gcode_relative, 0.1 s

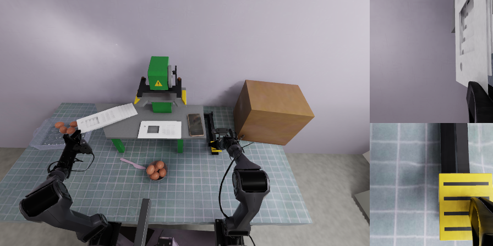R 417 -288 85, 47 1 -88, 2 -100 0, 0. L 408 475 208, 100 9 0, -1 1 -100, 2. Camera -69 -65 893, 63 -2 -78, 0 -100 3

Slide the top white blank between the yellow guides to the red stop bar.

T2 G91 G1 X-3.2 Y-5.4 Z6.3 A-0.4 B-0.2 C-1.0 S0.0
